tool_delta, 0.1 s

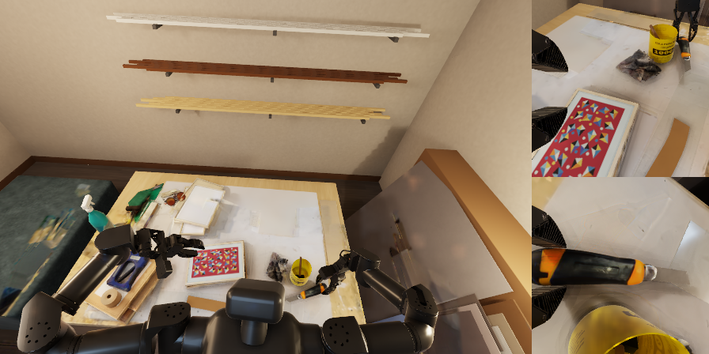R 326 1210 411, -34 92 -17, -41 2 91, 43. L -260 935 468, 60 75 27, -69 66 -30, 40. Camera 1241, 3 71 70, 100 -4 0

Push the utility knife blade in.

R500497449498500499457 L518488534500504503490
